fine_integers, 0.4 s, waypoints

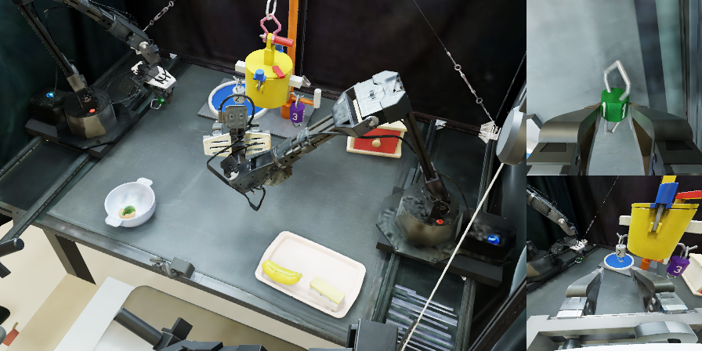R 10 18 192, 87 48 -8, 48 -88 -1, 50. L 182 342 33, 12 -3 -99, 27 96 0, 24. Camera -772 -386 948, 62 26 -74, 39 -92 0
1003,1824,19163,-20236,-5135,-18614,4959,18161,34234,3288,4117,29890,-216,2403

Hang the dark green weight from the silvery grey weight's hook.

1005,1816,19163,-20239,-5137,-18616,5038,17930,30429,8157,-92,31026,-3907,0
